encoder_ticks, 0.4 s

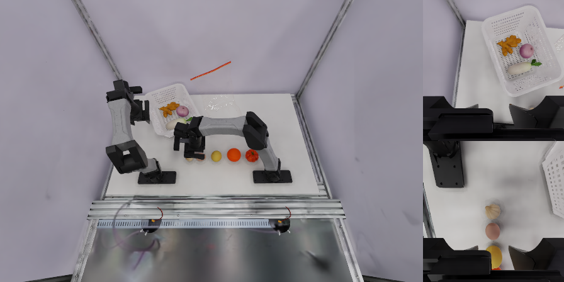R joints 74 118 98 -63 0 -16, 116 60 82, 3 13 -99, 100 0 3, 74. L joints 17 70 75 -71 5 11, 217 365 211, 41 3 -91, 9 -100 0, 74. Camera -339 -6 955, 51 2 -86, 0 -100 -2
2892,3385,3161,1334,2048,1868,74,2241,2841,2898,1235,2105,2172,74

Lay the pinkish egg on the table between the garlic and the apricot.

2808,3294,3206,1190,2048,1867,74,2241,2841,2898,1235,2105,2172,74
